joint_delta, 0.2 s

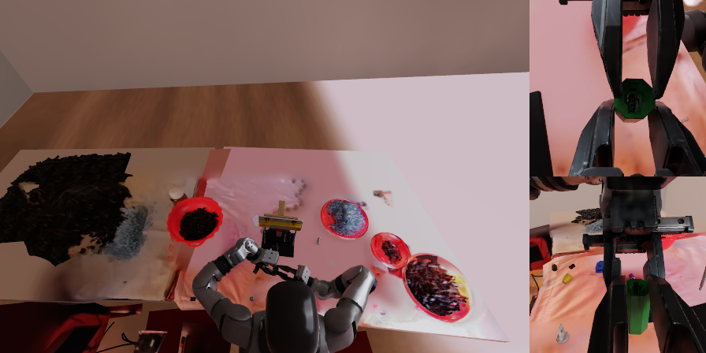R joints -77 -46 135 -7 50 -66 -30, 220 20 148, 37 93 0, 93 -37 -1, 15. L joints -56 54 -47 -7 -27 21 -74, 226 32 115, -27 -65 -71, -93 37 1, 21. Camera -116 58 1077, 65 3 -76, 6 -100 1

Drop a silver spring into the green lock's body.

R480454521459483495512523 L503501502499498496502488
